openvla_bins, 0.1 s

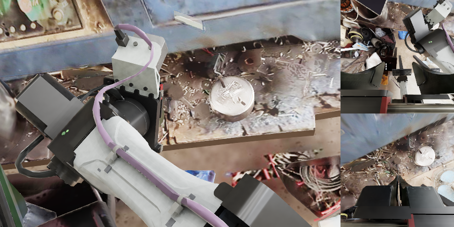R -19 0 728, 40 -41 82, 91 26 -32, 2. L -180 90 444, 5 -15 99, 96 -27 -9, 87. Camera 714, -18 -35 -92

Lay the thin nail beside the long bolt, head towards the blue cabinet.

122 128 134 128 115 108 0 128 128 128 128 128 128 255
